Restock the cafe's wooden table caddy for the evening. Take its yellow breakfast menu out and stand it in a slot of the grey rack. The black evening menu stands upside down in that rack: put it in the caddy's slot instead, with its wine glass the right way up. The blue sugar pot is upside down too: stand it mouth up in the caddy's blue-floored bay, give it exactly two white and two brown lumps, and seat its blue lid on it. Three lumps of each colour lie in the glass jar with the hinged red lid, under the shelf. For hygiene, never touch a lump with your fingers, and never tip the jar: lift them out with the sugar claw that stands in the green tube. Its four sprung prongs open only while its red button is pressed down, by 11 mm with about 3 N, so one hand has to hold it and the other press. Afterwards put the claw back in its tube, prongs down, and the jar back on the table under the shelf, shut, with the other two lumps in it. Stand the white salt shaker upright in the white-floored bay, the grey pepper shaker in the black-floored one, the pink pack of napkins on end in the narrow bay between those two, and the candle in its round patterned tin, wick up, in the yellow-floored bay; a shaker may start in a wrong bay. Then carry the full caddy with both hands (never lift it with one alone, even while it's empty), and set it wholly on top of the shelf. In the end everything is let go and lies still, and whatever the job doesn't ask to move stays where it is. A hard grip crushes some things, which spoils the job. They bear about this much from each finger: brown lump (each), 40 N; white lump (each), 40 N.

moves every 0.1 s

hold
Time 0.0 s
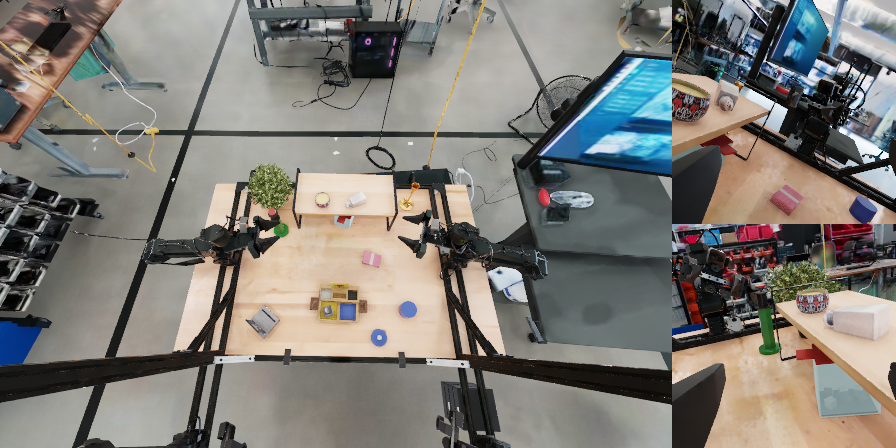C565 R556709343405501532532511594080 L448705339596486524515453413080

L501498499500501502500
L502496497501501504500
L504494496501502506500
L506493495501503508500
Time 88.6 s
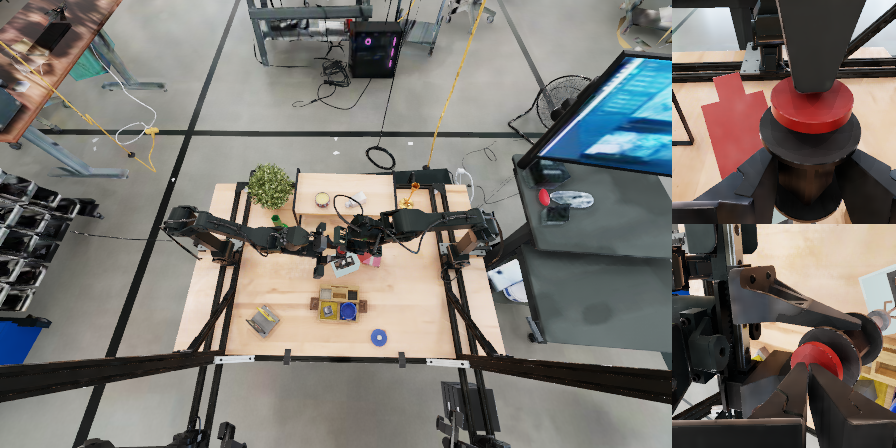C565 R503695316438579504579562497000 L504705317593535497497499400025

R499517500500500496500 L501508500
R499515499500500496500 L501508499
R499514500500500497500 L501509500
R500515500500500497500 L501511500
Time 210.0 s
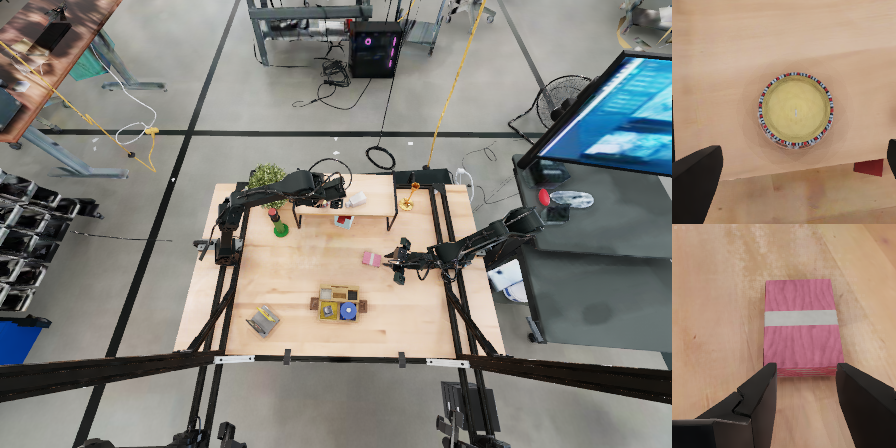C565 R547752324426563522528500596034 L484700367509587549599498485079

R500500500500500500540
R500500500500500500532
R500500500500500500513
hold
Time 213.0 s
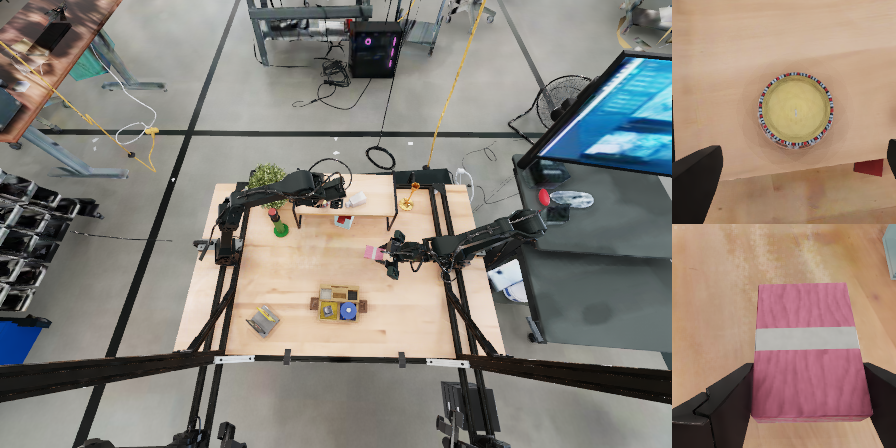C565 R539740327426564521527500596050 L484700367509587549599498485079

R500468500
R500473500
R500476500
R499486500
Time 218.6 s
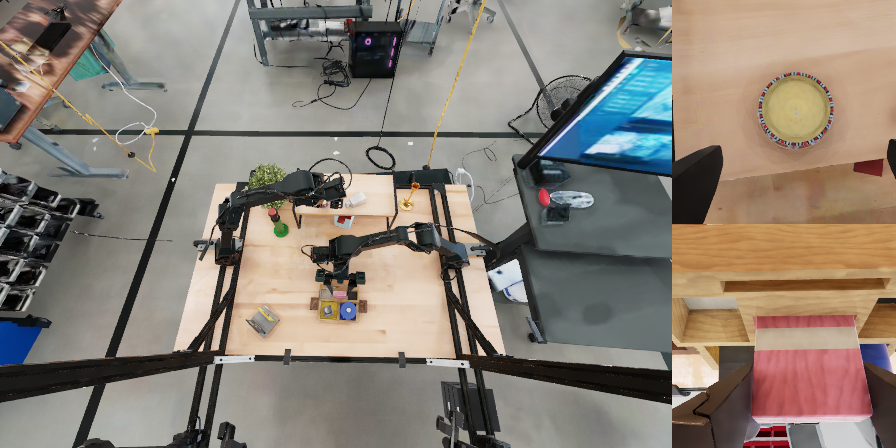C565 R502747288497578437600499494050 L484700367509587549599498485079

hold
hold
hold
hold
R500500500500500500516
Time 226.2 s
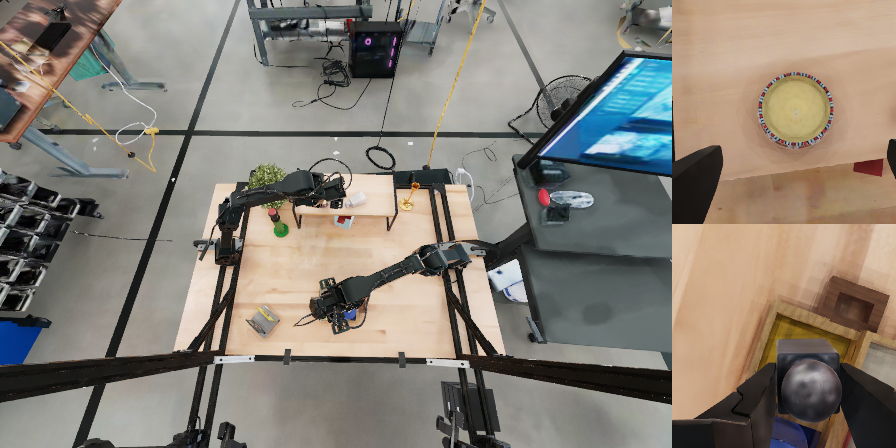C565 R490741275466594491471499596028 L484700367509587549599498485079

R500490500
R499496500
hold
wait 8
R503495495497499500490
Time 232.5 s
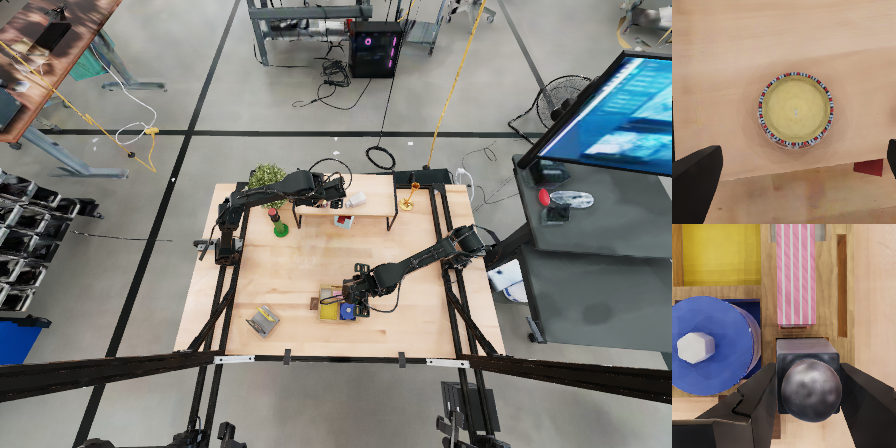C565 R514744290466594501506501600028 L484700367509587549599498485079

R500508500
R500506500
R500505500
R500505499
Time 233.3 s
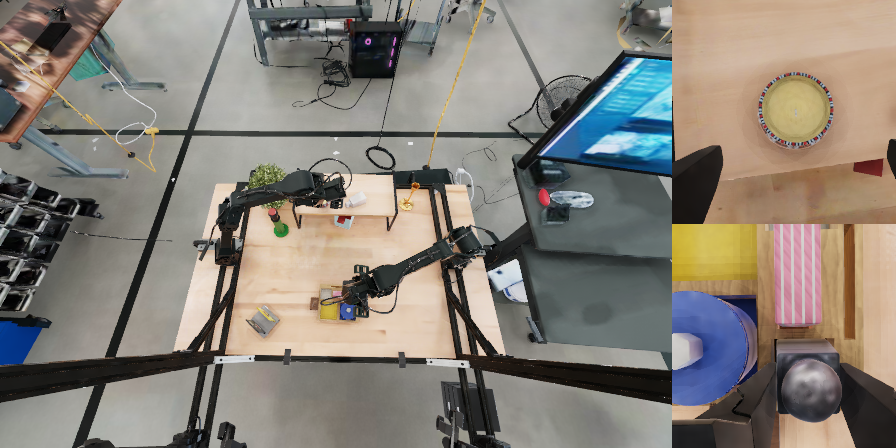C565 R514748290466594501506501600028 L484700367509587549599498485079

R500504500
hold
hold
hold
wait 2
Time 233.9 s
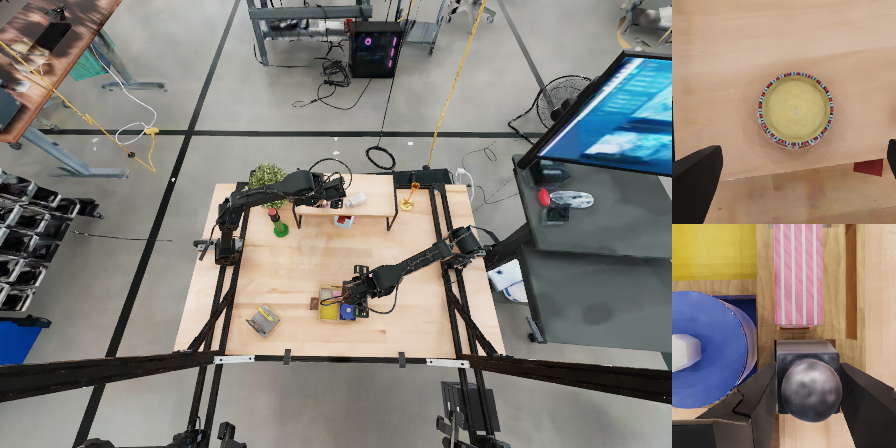C565 R514749290466594501506501600028 L484700367509587549599498485079

R501501500500500499517
R501500500500500499517
R499500500500500500512
hold
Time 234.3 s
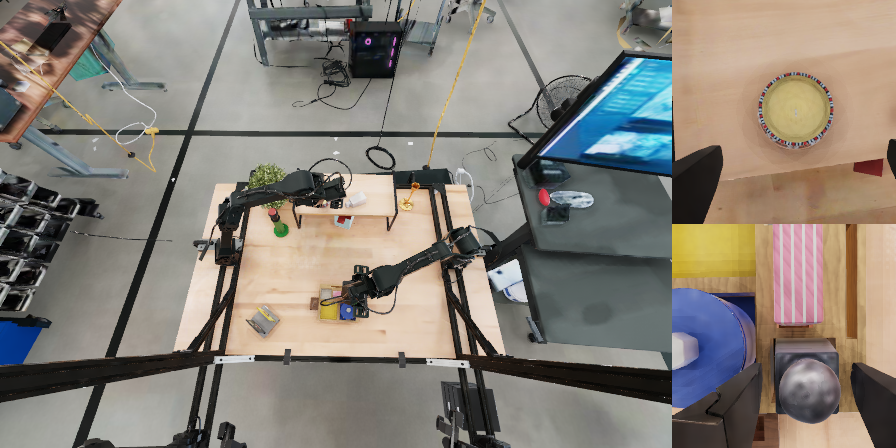C565 R514749290466594501506501600043 L484700367509587549599498485079

hold
hold
hold
R501495500
R502491500
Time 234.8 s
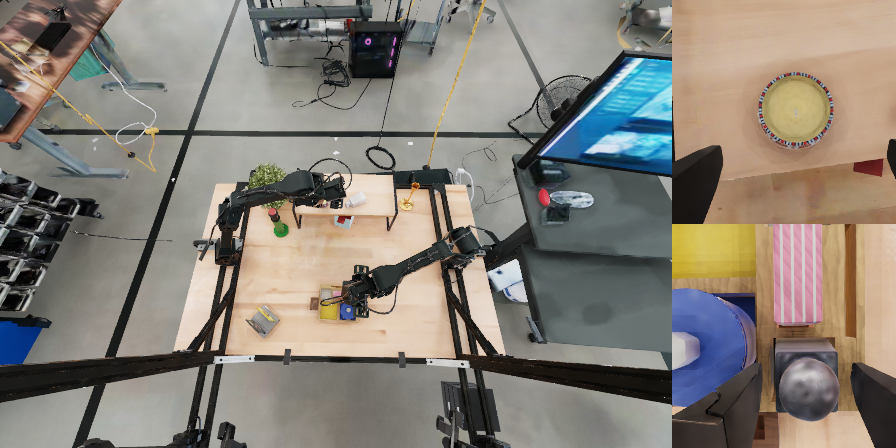C565 R514749290466594501506501600043 L484700367509587549599498485079

R502485500
R503483500
R503483500500500500486
R503485500500500500486
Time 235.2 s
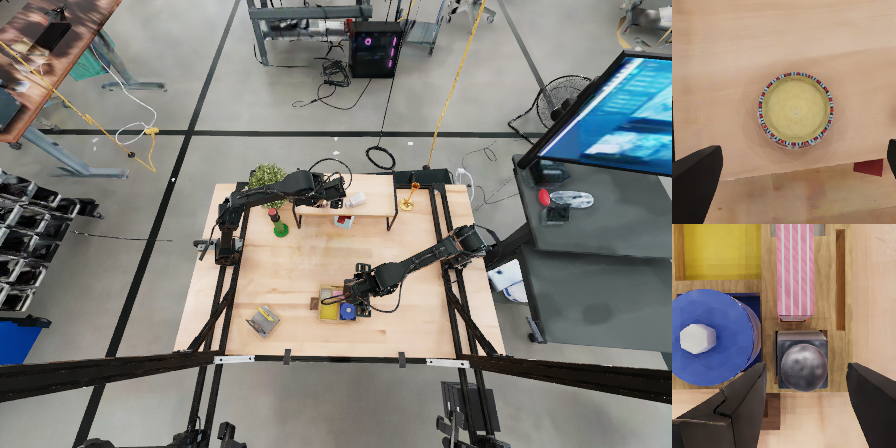C565 R515742290466594501506501600038 L484700367509587549599498485079

R501492500500500500491
R500497500
hold
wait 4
R498498502500502501500
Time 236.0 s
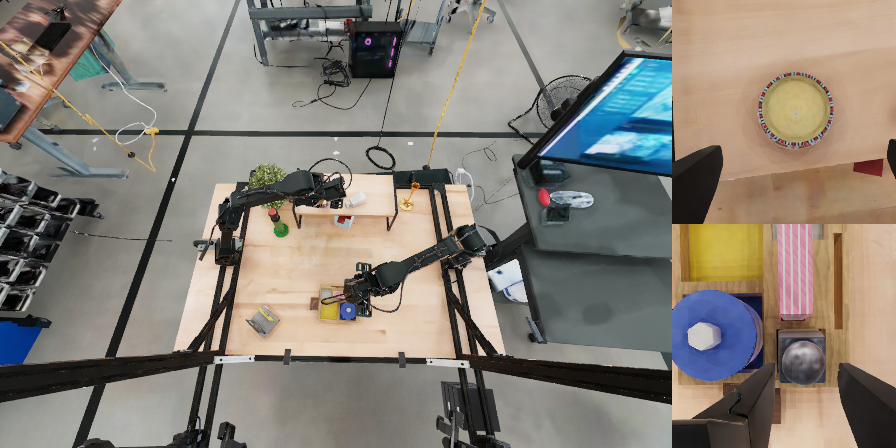C565 R515740290466594501506501600030 L484700367509587549599498485079

R493492503498506506500
R485483506496512512500
R479474509494518518500
R476464513491523524500
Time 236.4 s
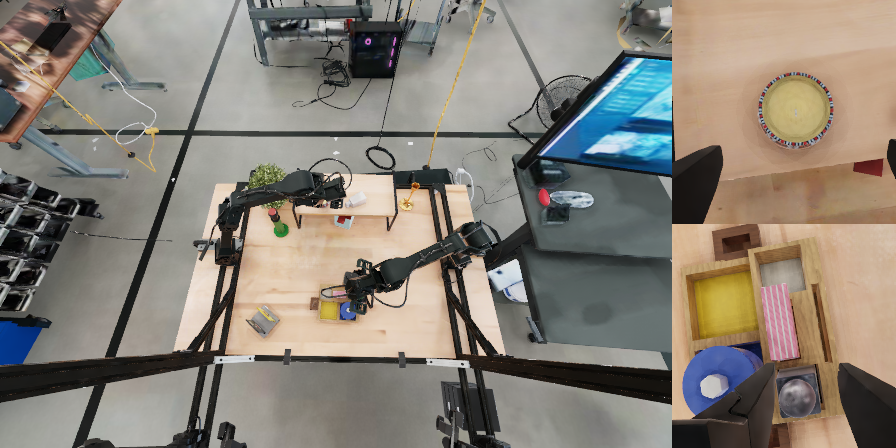C565 R509733293449586504524510597030 L484700367509587549599498485079

R475455516488526528500
R477448520484528531500
R482441523480529533500
R488437526476529534500
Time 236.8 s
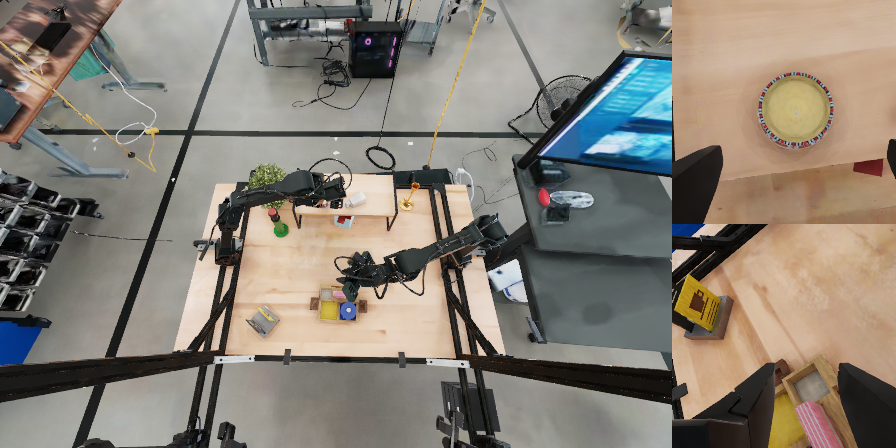C565 R500711301420559513546546576030 L484700367509587549599498485079

R495435527474527534500
R502438529473525533500
R509443529474522532500
R513450525476518529500
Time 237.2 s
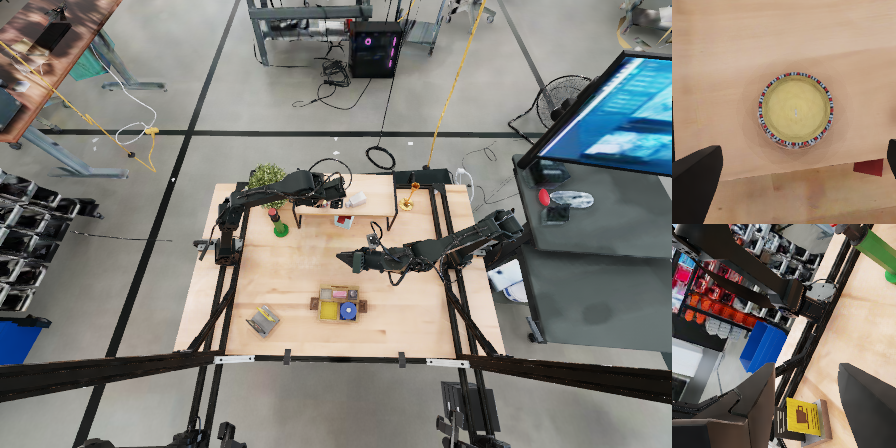C565 R501687311407525528535587536030 L484700367509587549599498485079

R514460522480513524500
R512470517484509518500
R508482511490505511500
R504493505496502504500
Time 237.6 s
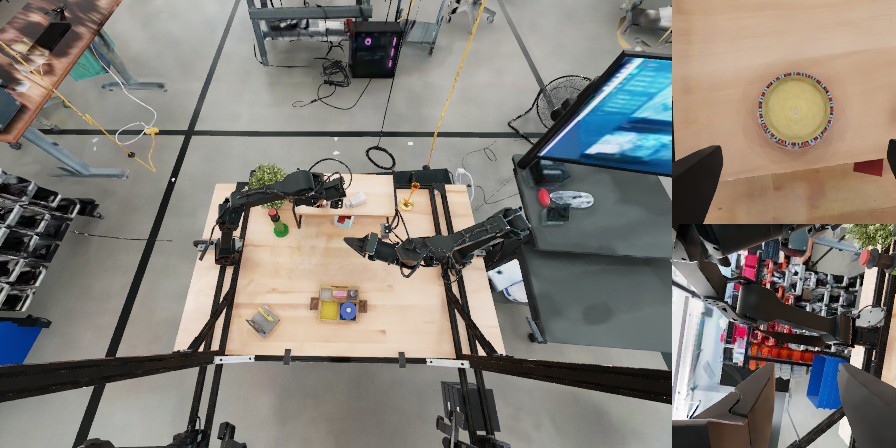C565 R505677317407511535517597516030 L484700367509587549599498485079

hold
hold
hold
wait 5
R510492495499499501500
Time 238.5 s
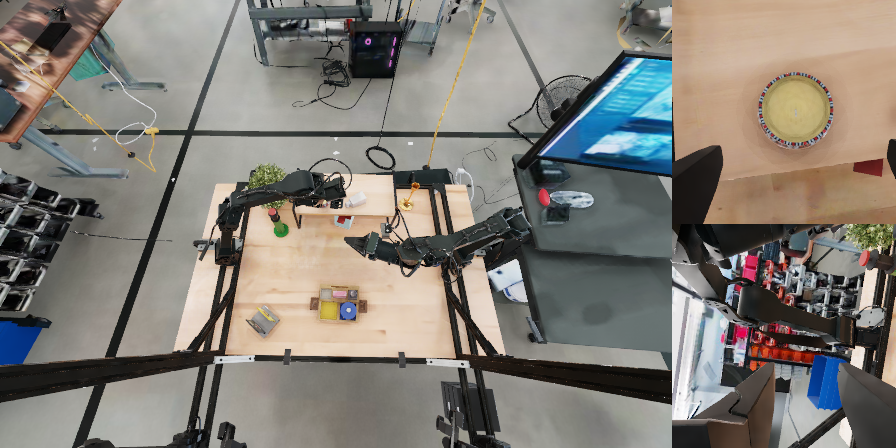C565 R506676317407510535517597516030 L484700367509587549599498485079

R534476484496495502500
R555465481493492502500
R549472487493493501500
R525487495497497501500
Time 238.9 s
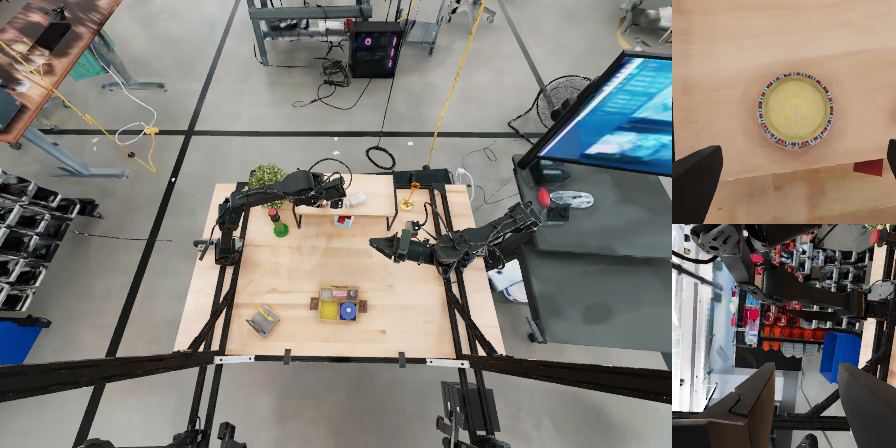C565 R522665311404510526513599510030 L484700367509587549599498485079

R506498499
hold
hold
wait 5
L501504502
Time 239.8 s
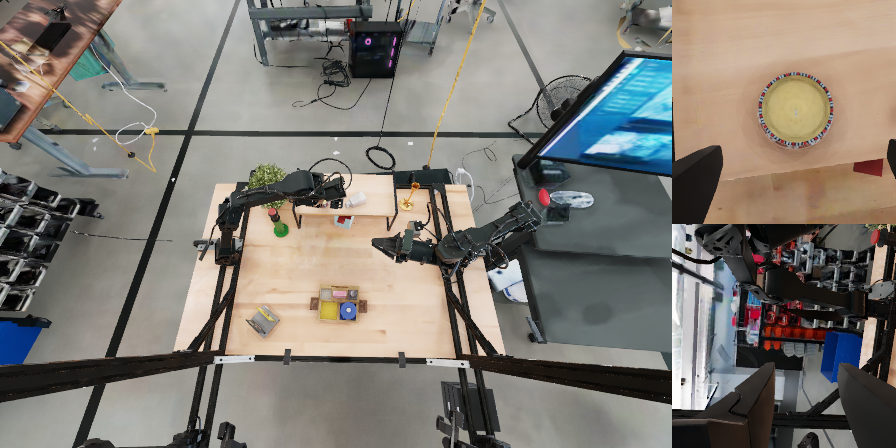C565 R523665311404510526513599510030 L484700367509587549599498485079

L501509505
L501511506
L502511506
L501511506
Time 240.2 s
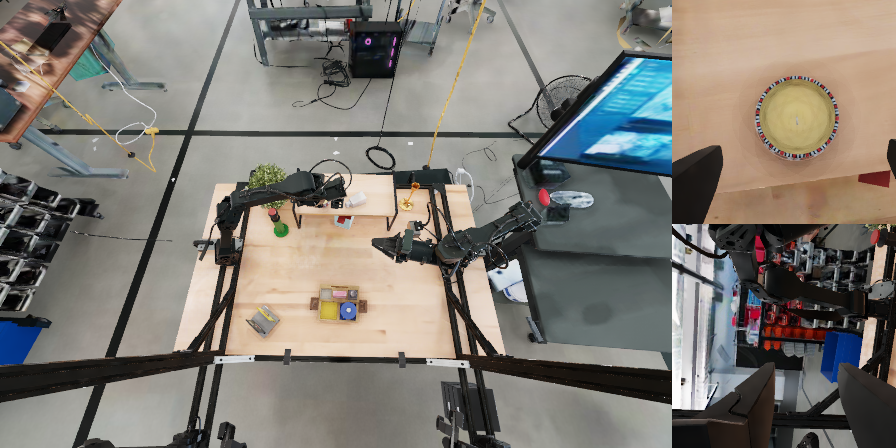C565 R523665311404510526513599510030 L484705370509587549599498485079

L501511506
L501512506
L501511506
L501511506
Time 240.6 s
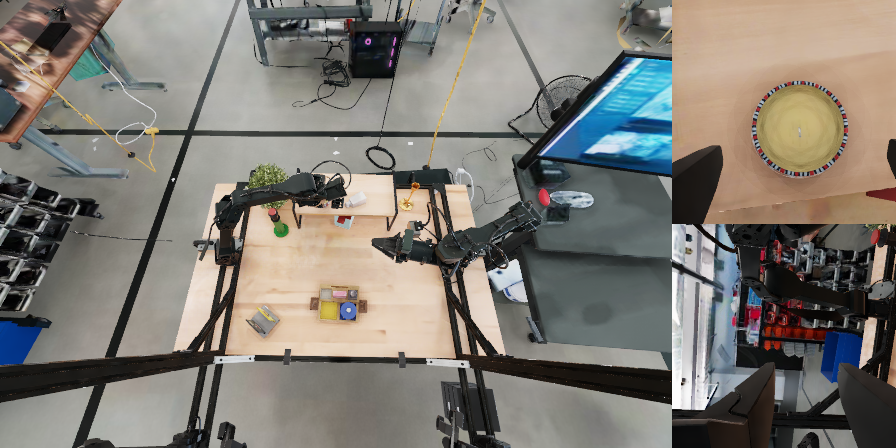C565 R523665311404510526513599510030 L485709372509587549599498485079

L501511506
L501511507
L501512506
L501510506
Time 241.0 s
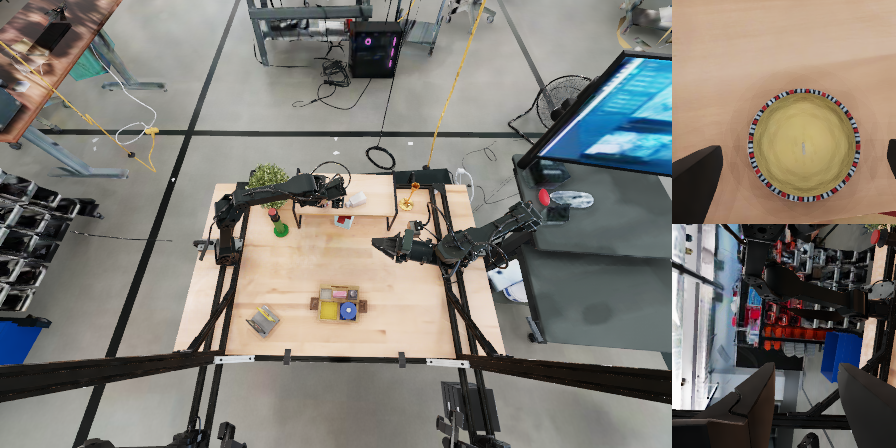C565 R523665311404510527513599510030 L485714374509587549599498485079

L501510505
L501509505
L501508504
L501504502501501501472
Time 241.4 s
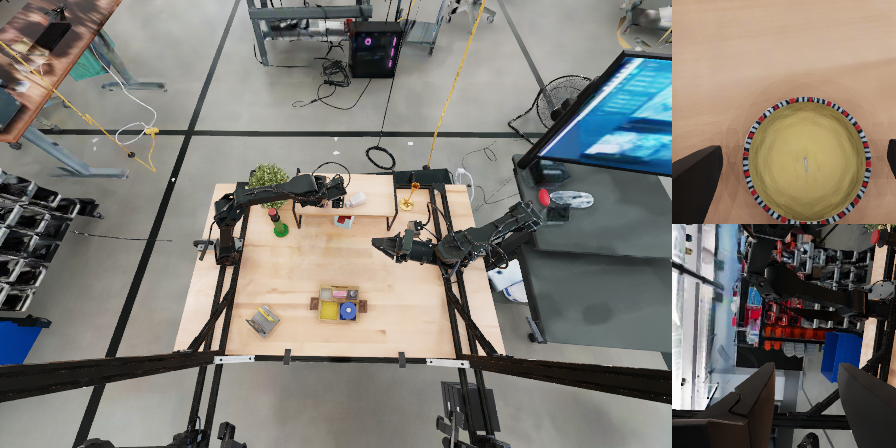C565 R523665311404510527513599510030 L485716376509587549599498485074

L500503501501501501472
L500501500500500500481
L500501500500500500490
L500500500500500500490
L500500500500500500490
L500497500
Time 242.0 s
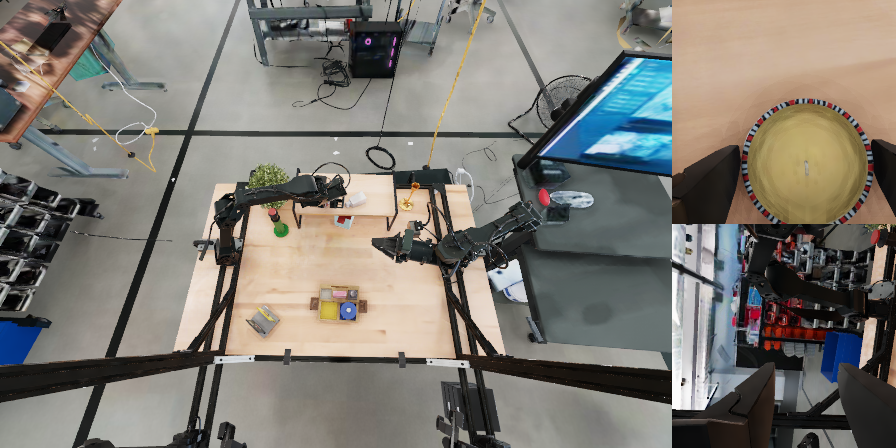C565 R523665311404510527513599510030 L485717376509586550599499485061

L500492500
L500489500
L499488500
L499489500
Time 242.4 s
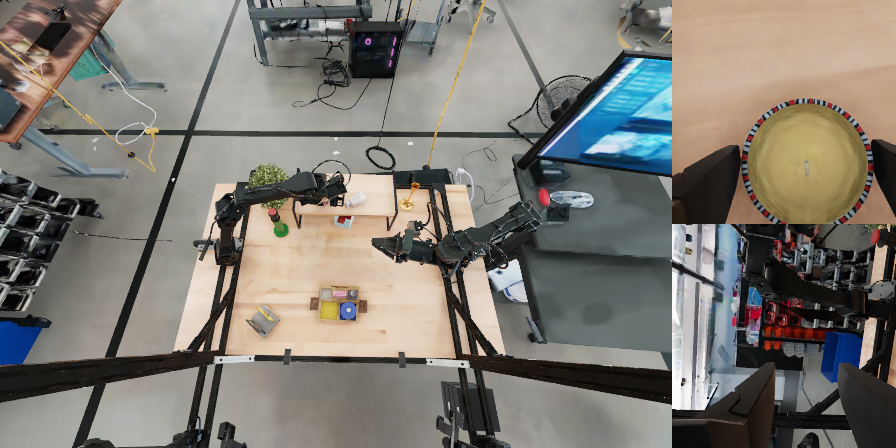C565 R523665311404510527513599510030 L485713376509586550599499485061

L500488500
L500488500
L500489500
L500493500
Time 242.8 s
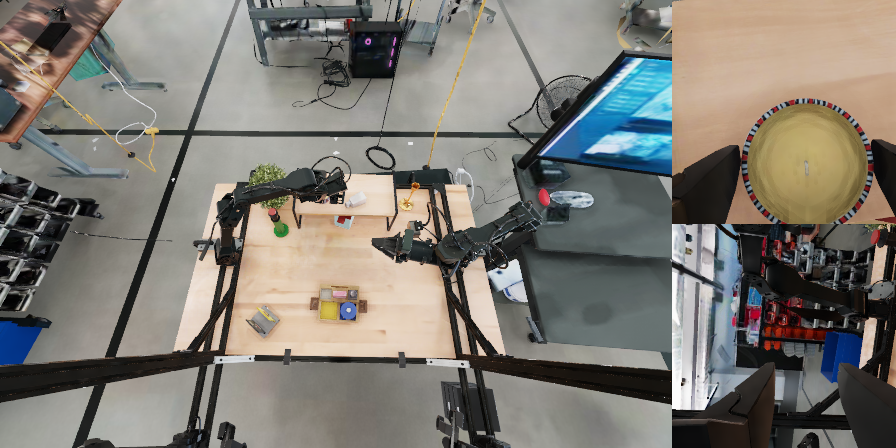C565 R523665311404510527513599510030 L485709376509586550599499484061

L500497500
hold
hold
L503501495
L510503483499502500490
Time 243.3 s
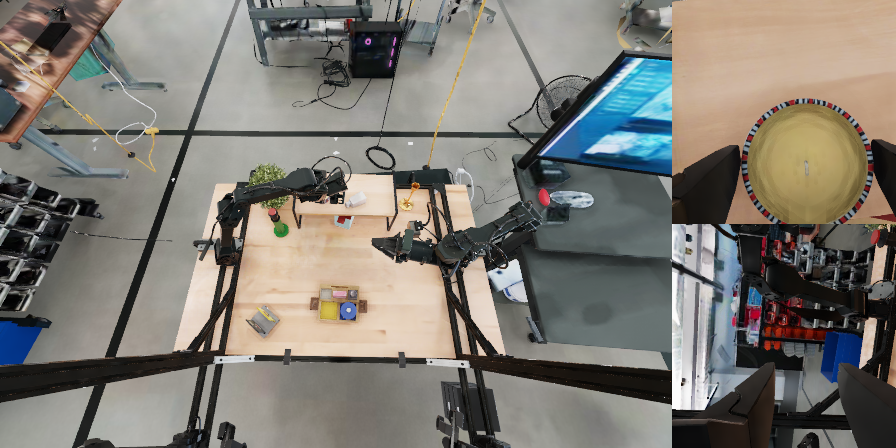C565 R523665311404510527513599510030 L485708376509586550599498485061

L520508465499505500490
L527512447499508500490
L530515431499509500490
L528517418499510500490
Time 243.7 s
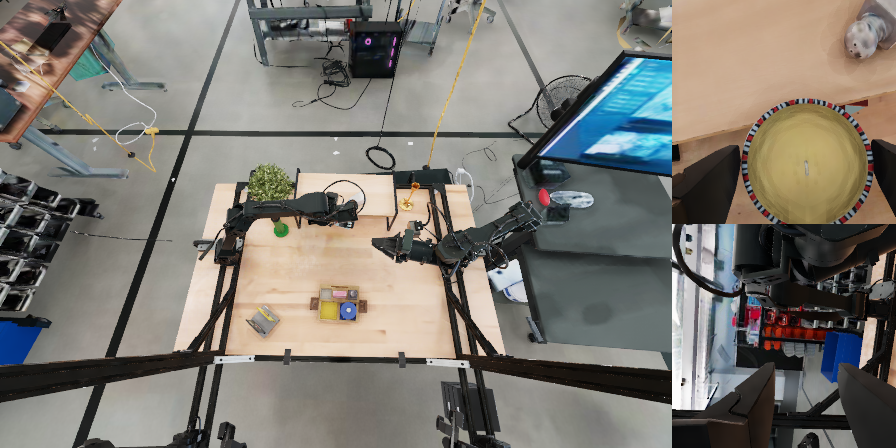C565 R523665311404510527513599510030 L496714352514587547596499474061

L522520408499511500490
L515522400499512500490
L506522397500512500490
L496521401500511500490
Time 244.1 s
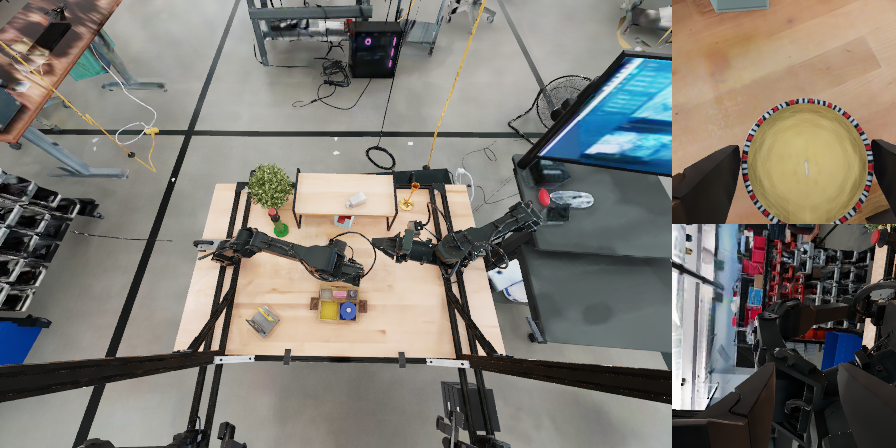C565 R523665311404510527513599510030 L500723312521587544591499458061

L488520408500511500490
L483519419501509500490
L481516433501508499490
L482512450501506500490
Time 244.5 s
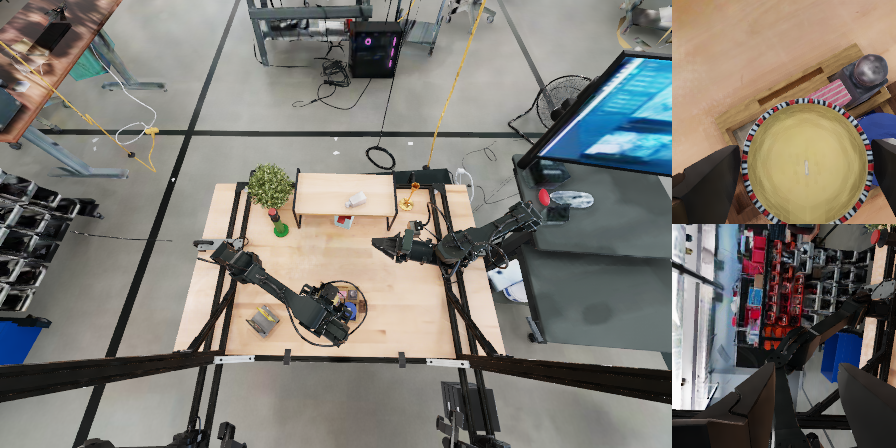C565 R523665311404510527513599510030 L494729284526587542586499448061

L488507472500503500490
L495502489
hold
hold
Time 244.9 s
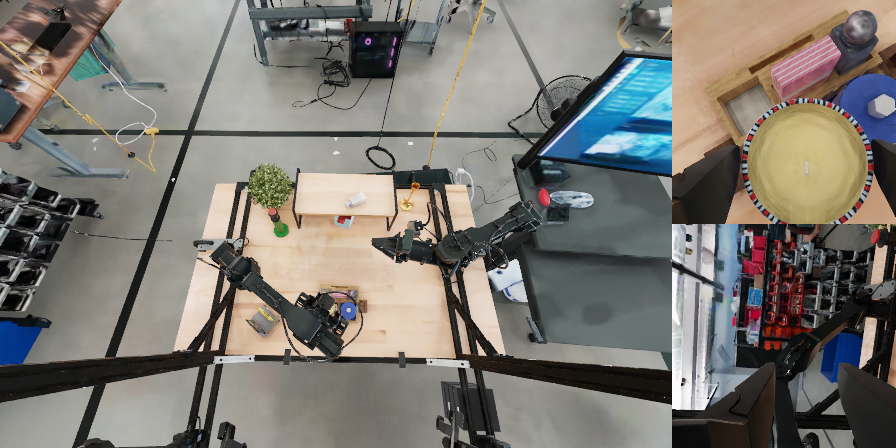C565 R523665311404510527513599510030 L491731277528587541584499446061

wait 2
L501505500
L500510500
L501513500
L501513500
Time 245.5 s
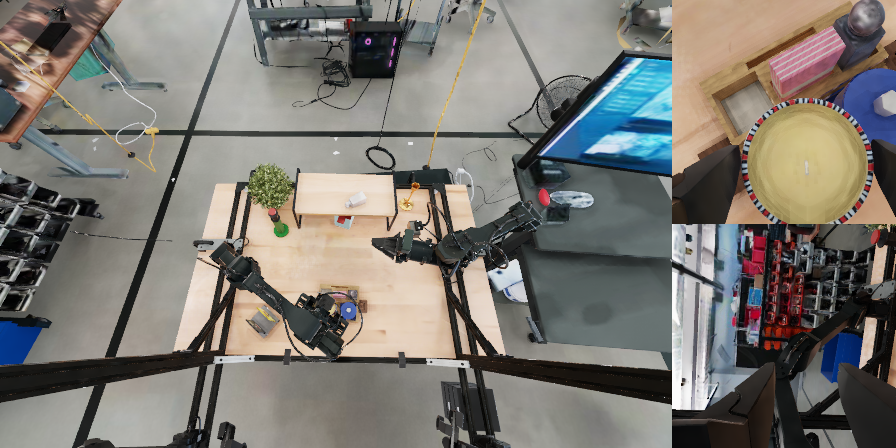C565 R523665311404510527513599510030 L491735277528587541584499446061

L501512501
L500513500
L499513500
L500513500
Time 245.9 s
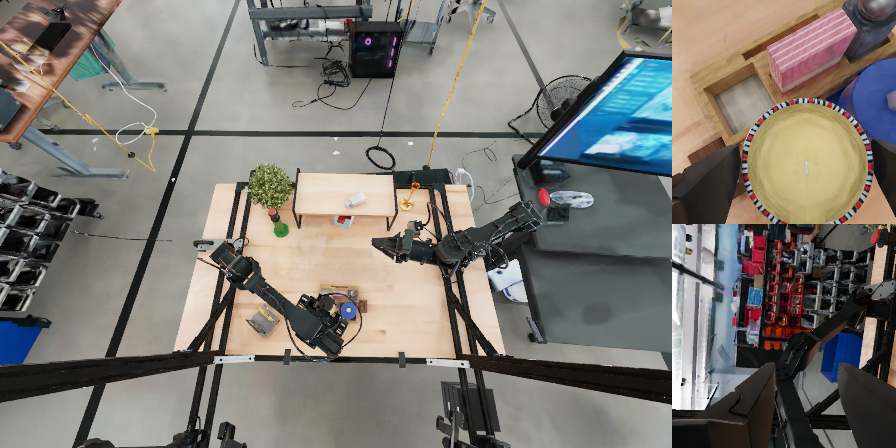C565 R523665311404510527513599510030 L491740277528587541584499446061

L500508500
L500507500
L500509500
L500508500
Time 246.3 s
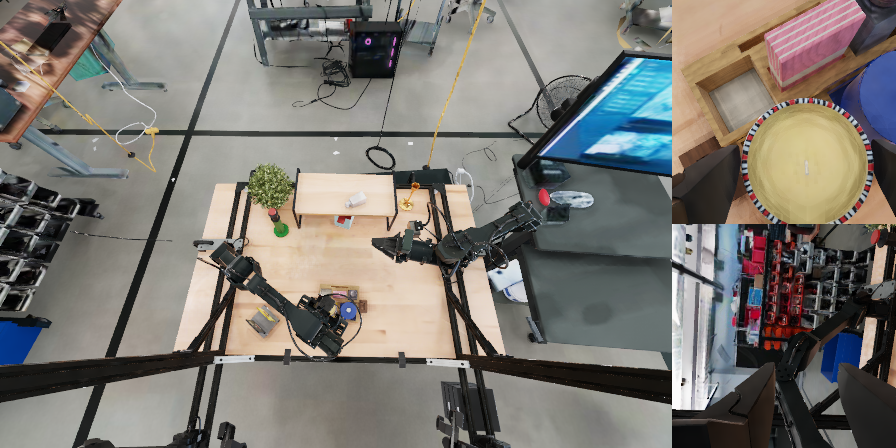C565 R523665311404510527513599510030 L492743277528587541584498446061

L500507500
L500508500
L500509500
L499505500
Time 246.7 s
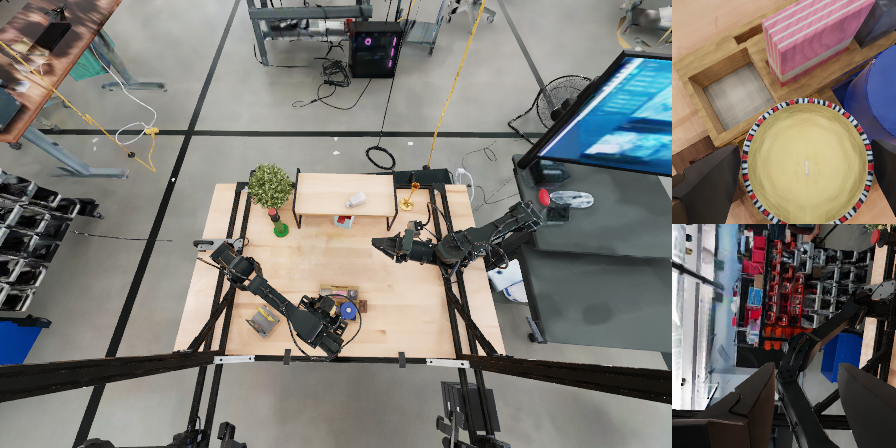C565 R523665311404510527513599510030 L492746277528587541584498446061

L500504500
L500505501
L500504501
L500505500
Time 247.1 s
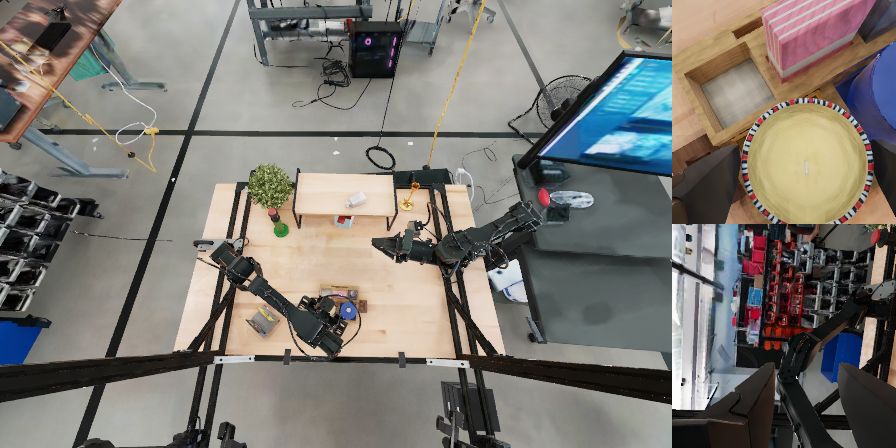C565 R523665311404510527513599510030 L491747277528587541584498446061

L500506500
L500506500
L500505500
L500505500
